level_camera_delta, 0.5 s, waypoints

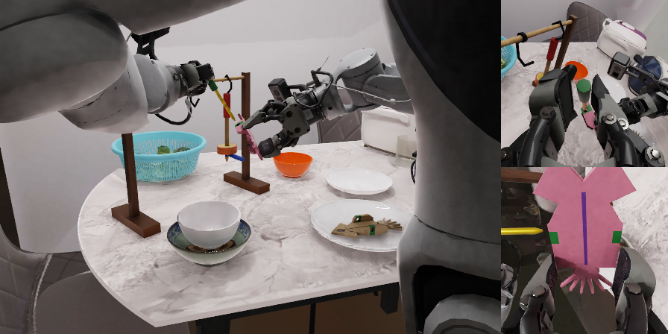R 5 213 801, -88 47 1, 46 86 22, 60. L -84 85 791, 36 0 93, 86 -39 -33, 13. Camera 407, 0 32 95, 100 0 0

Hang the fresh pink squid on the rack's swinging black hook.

R500500500500500500484 L506512503501500499487
